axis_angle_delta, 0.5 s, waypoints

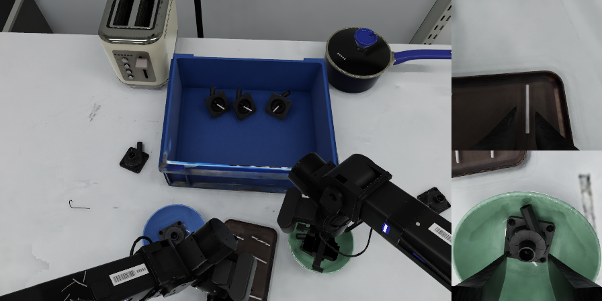R 206 -152 64, -9 -5 -99, 93 -36 -6, 39. L 106 -1 22, -18 -61 -77, -96 27 1, 15. Camera 41 32 776, 44 1 -90, 3 -100 0

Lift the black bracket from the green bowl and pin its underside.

right position: 0.1 0.1 -1.9; rotation: -0.70 0.65 -0.30 1.9; gripper: 3.8
left position: 0.0 -0.5 -1.1; rotation: 0.05 0.36 0.93 0.4; gripper: 1.4
